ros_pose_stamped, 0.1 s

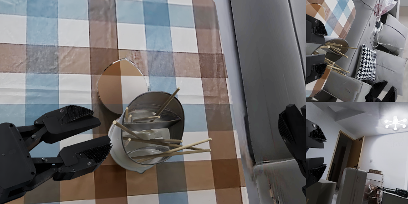R 382 -122 341, 80 53 28, 33 0 -94, 18. L 390 129 205, 32 -89 -31, -89 -40 23, 21. Camera 297 206 709, 25 -31 -92, -8 -95 30
right_pose: {position: {x: 0.3821, y: -0.1224, z: 0.3408}, orientation: {x: -0.553, y: 0.236, z: -0.442, w: 0.666}}
right_gripper: {position: 0.0185}
left_pose: {position: {x: 0.3900, y: 0.1285, z: 0.2051}, orientation: {x: 0.714, y: -0.385, z: 0.434, w: 0.393}}
left_gripper: {position: 0.0210}

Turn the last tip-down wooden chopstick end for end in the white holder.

right_gripper: {position: 0.0192}
left_pose: {position: {x: 0.3948, y: 0.1289, z: 0.2000}, orientation: {x: 0.700, y: -0.400, z: 0.427, w: 0.410}}
left_gripper: {position: 0.0216}
